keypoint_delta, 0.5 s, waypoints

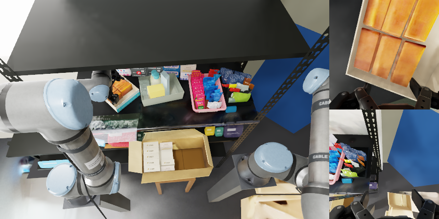R 601 650 509, -3 87 48, 99 -2 11, 87. L -340 932 600, -18 98 0, 89 16 -42, 80. Camera 967, -2 86 50, 100 2 0

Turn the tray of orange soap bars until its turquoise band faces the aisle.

L473498530449499485534495562
